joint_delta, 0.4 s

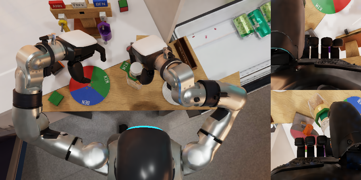R joints -99 -52 47 -29 2 66 65, 277 23 181, -23 60 -77, 93 37 1, 37, tips -65 73 187, -70 128 192, -56 85 122, -74 95 116, -93 101 109. L joints -91 85 -53 16 -28 -13 -77, 281 155 187, -31 -40 -86, -83 55 5, 72, tips -25 -50 200, -26 -141 207, -29 -83 134, -49 -87 131, -70 -93 128. Camera 81 27 878, 18 0 -98, -1 -100 0

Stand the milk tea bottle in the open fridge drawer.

R479494493525503484524487t500500500 L500500500500500500500508t500499500i500500500
